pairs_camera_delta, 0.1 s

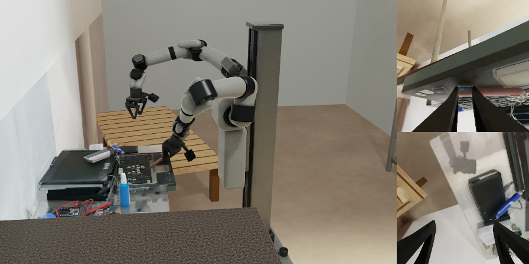R -294 -84 2204, 0 94 34, -27 33 -90, 67. L -144 114 2035, -45 73 51, -44 32 -84, 16. Base. Camera 855, 0 -94 -34

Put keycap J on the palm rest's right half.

R: position x=+0 y=+0 z=+0 rotation rx=+0.0 ry=+0.0 rz=+0.1 grip=+1 | L: position x=+1 y=+2 z=+0 rotation rx=-0.1 ry=+0.0 rz=-0.2 grip=-5 | base forward=+0 left=+0 turn_left=+0.0
